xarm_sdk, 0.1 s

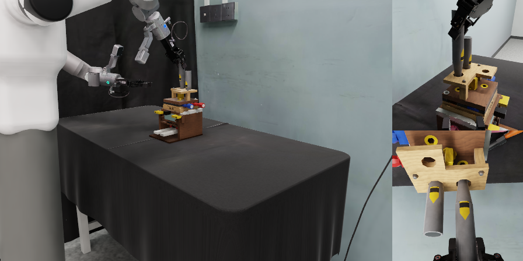R 570 71 278, 59 1 -81, -2 100 0, 23. L 489 206 194, 51 -85 -9, -86 -52 3, 31. Camera -209 -975 360, 61 75 -26, 77 -63 -1
right.set_servo_cartesian([570.4, 71.2, 278.4, 179.8, 36.1, -179.0])
right.set_gripper_position(276)
left.set_servo_cartesian([489.2, 206.5, 193.5, 160.6, -84.4, -39.7])
left.set_gripper_position(382)

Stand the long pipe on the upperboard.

right.set_servo_cartesian([569.8, 71.9, 270.8, 179.8, 35.9, -178.7])
right.set_gripper_position(0)
left.set_servo_cartesian([489.1, 206.6, 193.4, 160.7, -84.5, -39.8])
left.set_gripper_position(386)
